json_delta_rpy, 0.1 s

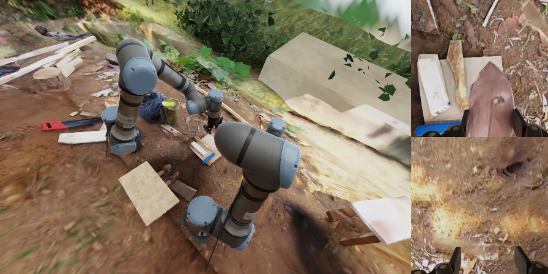R 491 -312 178, -1 0 -100, -100 -9 1, 66. L 419 15 152, -6 -4 -100, 100 -8 -5, 53. Camera -111 -463 1264, 36 37 -86, 72 -70 0

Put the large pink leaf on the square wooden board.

{"left": {"position": {"x": 0.2, "y": 0.2, "z": -5.4}, "grip": 0.15}}
